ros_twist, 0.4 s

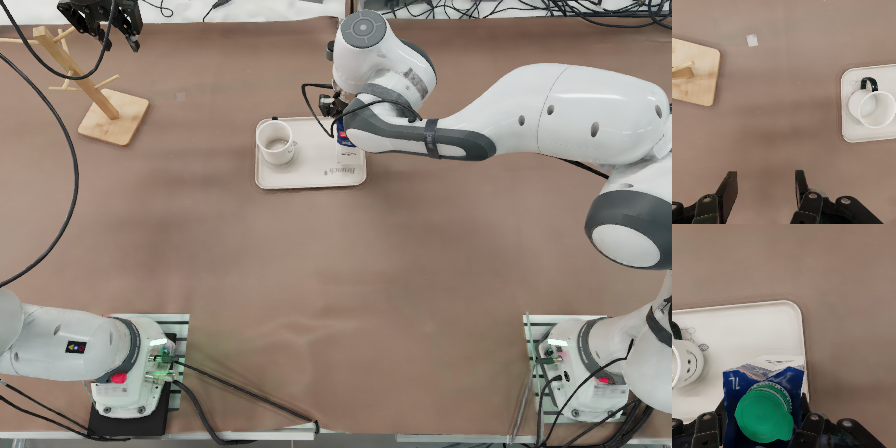R 506 10 212, 18 6 -98, -5 -100 -7, 53. L 559 462 399, -12 0 -99, -3 -100 0, 50. Camera -38 29 1052, 32 1 -95, 0 -100 -1

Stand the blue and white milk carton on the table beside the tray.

right_twist: {linear: {x: -0.117, y: -0.076, z: 0.001}, angular: {x: 0.00, y: 0.00, z: 0.00}}
right_gripper: {position: 0.013}
left_twist: {linear: {x: -0.008, y: -0.118, z: -0.076}, angular: {x: 0.02, y: -0.03, z: -0.09}}
left_gripper: {position: 0.050}
